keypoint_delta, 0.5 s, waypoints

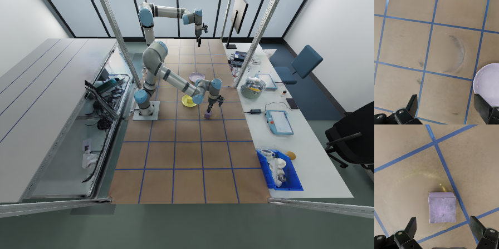R 221 896 706, 0 100 0, -39 0 -92, 87. L 134 711 1508, 8 99 12, 19 10 -98, 87. Camera 1009, 0 86 51, 100 0 0

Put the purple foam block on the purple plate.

R501576497496499496501499503 L500500500500500500500500500
